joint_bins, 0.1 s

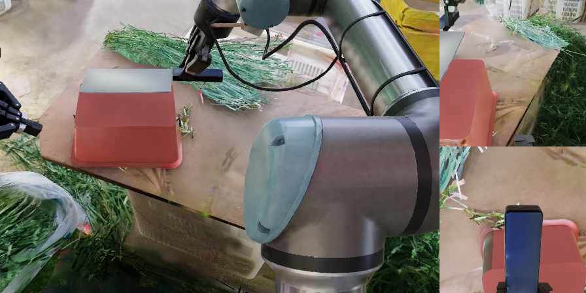R joints 90 -46 53 -98 -70 -85, 789 -76 184, 2 34 -94, -100 7 0, 27. L joints 88 -61 95 -128 -145 266, 637 197 173, 0 -82 -57, -100 0 0, 0. Camera 6 -1 847, 65 -14 -75, -9 -99 10

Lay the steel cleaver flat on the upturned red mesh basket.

129 130 130 124 128 128 0 128 128 128 128 128 128 1
